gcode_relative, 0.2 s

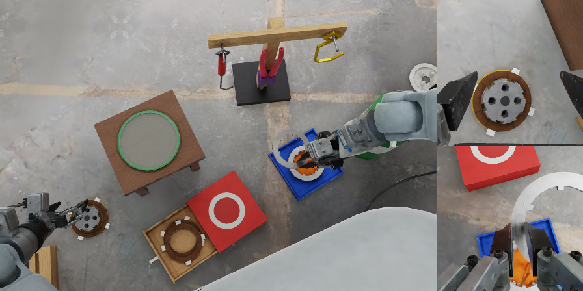R 234 -245 158, 7 53 -84, 100 -7 3, 14. L 382 323 119, 39 -41 -83, -35 -90 28, 81. Camera 123 30 1200, 22 -10 -97, -40 -92 0

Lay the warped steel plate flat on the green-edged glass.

T1 G91 G1 X10.6 Y18.9 Z16.6 A4.3 B-1.0 C2.2 S0.0
T2 G91 G1 X6.2 Y-11.3 Z12.7 A-5.2 B-1.2 C-1.6 S101.4
